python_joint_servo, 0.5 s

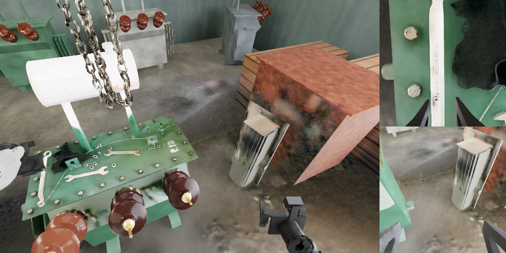R joints 32 -2 -2 125 -4 -26 1, 440 -235 140, 92 2 -39, 1 -100 -2, 89. L joints 32 55 -34 -48 72 53 -6, 625 715 57, 32 14 -94, 40 -92 0, 27. Torso joints -275. Base. Camera 158 59 775, 72 -1 -69, 0 -100 1
right.servo_j([0.550, -0.043, -0.037, 2.182, -0.064, -0.462, 0.019])
right.gripper.move(0.089)
left.servo_j([0.565, 0.967, -0.600, -0.832, 1.258, 0.924, -0.107])
left.gripper.move(0.027)
torso.move(-0.275)
base.move(0.000, 0.000, 0.000)

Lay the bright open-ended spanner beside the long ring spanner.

left.servo_j([0.698, 1.100, -0.946, -0.955, 0.959, 0.858, 0.387])
left.gripper.move(0.028)
base.move(0.000, 0.000, 0.001)
